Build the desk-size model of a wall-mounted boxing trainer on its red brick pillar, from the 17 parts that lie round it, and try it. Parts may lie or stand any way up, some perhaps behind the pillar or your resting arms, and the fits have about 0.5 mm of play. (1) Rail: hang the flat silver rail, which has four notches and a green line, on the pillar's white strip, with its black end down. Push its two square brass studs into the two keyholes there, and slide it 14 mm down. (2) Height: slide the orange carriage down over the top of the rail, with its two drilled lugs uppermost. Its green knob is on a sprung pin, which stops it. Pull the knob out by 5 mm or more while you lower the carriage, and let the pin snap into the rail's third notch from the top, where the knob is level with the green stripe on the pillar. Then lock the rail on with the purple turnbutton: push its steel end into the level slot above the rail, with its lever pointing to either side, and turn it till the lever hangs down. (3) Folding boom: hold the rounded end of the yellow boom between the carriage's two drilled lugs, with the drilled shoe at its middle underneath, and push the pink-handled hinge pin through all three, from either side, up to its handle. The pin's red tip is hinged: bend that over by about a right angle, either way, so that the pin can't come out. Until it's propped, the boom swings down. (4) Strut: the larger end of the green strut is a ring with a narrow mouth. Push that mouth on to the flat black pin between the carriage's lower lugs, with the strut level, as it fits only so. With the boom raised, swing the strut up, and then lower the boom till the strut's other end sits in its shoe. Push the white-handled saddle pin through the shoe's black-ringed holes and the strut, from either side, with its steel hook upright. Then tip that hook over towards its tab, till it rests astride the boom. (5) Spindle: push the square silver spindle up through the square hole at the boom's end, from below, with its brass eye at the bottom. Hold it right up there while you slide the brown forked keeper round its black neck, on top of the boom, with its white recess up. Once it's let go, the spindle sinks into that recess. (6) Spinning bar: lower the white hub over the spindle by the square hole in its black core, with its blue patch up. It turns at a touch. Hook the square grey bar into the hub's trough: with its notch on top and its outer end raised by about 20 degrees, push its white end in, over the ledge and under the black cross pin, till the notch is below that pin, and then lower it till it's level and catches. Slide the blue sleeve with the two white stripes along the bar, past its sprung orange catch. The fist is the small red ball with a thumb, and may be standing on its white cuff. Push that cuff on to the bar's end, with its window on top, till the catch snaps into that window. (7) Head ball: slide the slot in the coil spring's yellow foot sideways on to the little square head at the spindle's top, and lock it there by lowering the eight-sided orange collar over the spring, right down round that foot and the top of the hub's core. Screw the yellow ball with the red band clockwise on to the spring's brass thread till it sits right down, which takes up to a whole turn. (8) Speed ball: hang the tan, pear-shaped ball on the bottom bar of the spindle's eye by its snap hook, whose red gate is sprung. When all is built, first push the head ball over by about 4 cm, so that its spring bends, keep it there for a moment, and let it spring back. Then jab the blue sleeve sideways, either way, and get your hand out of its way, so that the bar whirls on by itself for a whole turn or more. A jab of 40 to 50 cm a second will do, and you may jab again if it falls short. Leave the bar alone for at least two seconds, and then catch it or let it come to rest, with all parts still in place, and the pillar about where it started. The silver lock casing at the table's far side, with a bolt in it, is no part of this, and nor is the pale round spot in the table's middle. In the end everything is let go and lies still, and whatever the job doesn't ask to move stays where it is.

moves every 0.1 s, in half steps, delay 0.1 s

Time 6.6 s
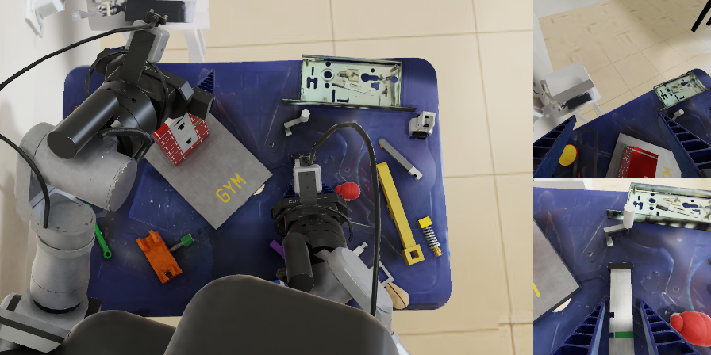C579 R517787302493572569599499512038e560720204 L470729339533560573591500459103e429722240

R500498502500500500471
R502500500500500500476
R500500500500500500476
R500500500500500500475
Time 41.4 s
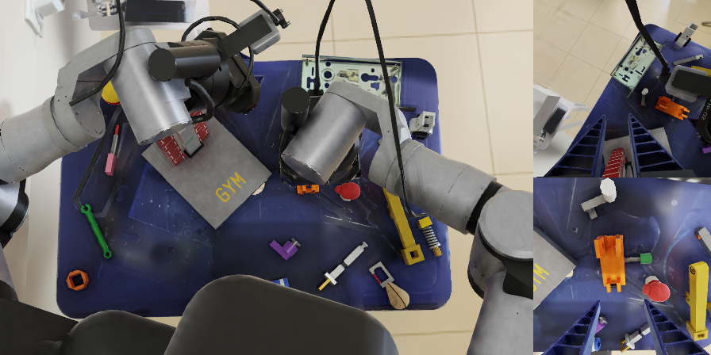C579 R520775299500600501600500508057e565676263 L497735337546580539556508418029e411694282

R497506503 L457458536506482490500
L461462534505484493500
L474476522503490495500
L479482517503492495500
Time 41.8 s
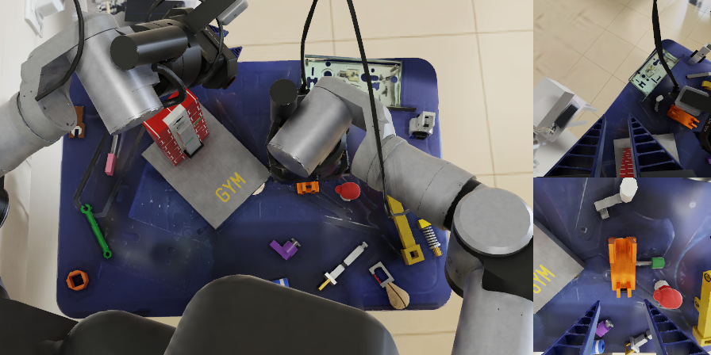C579 R518776300500600500600500509057e560678264 L489727344546575547566507425029e406692280

L475484518503492493500
L478482519503492495500
L481486517502494498500
L487490513502494498500
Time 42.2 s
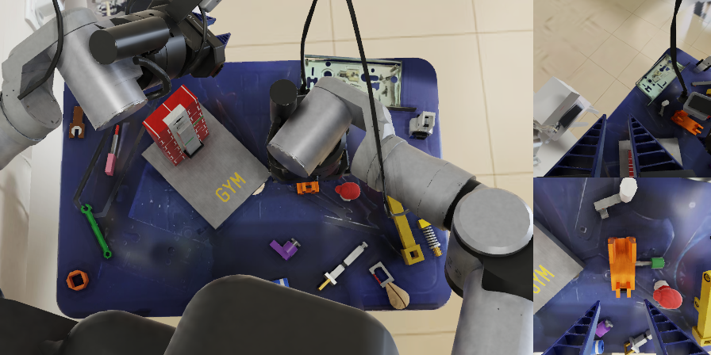C579 R518776300500600500600500510057e560678264 L485723348546573551570506429029e403691279

L486492511502494498500e498508492
L490494509
L492494508502498498500
L492496508502496498500
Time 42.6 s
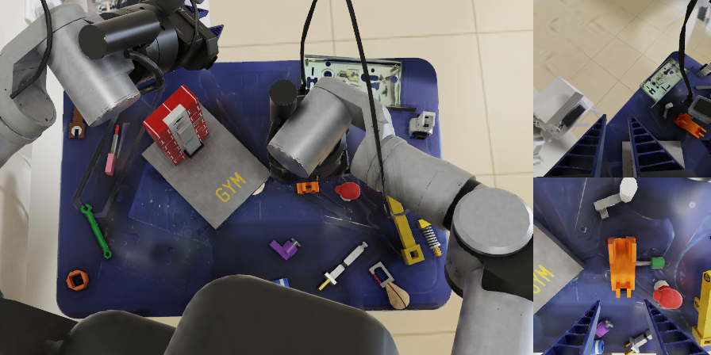C579 R518776300500600500600500510057e560678264 L483721350545572553572506431029e403691279

L490496509
L491494506502498498500
L495496505
hold
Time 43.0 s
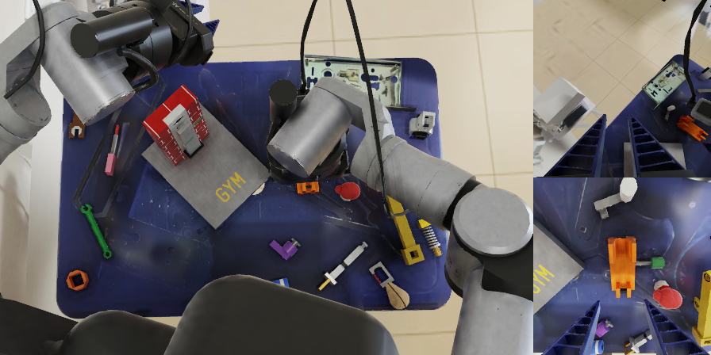C579 R518776300500600500600500510057e560678264 L481720351545571555573505432029e402691278

hold
hold
R500516500
R502532500
R503540497
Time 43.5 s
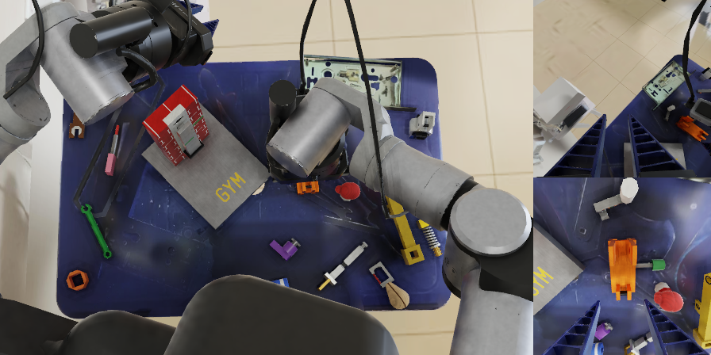C579 R518778300500600500600500510057e559679264 L481720351545570555574505432029e402691278

R504536499
R502530498
R502526498
R500516498
